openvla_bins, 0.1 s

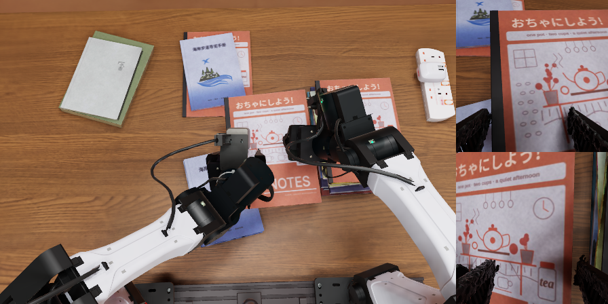R 154 -22 793, -29 -8 95, 96 -1 29, 64. L 28 6 804, 20 -51 84, 98 2 -22, 64. Camera 897, 0 -32 -95

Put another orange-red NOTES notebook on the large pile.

142 123 130 130 128 128 182 143 124 128 128 127 127 181
